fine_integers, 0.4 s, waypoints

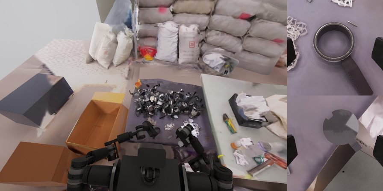R 362 -316 48, -1 0 -100, -85 -52 0, 86. L 467 -73 60, 34 -53 -77, -84 -54 0, 86. Camera -85 26 1214, 66 4 -75, 6 -100 1
36194,-31564,4788,27365,-15395,-76,8600,46695,-7259,5978,23585,-12951,8433,8600

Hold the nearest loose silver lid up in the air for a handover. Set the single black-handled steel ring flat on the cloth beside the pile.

36220,-32375,3365,27404,-15388,-38,7526,46965,-7715,5666,23389,-12833,8683,8157
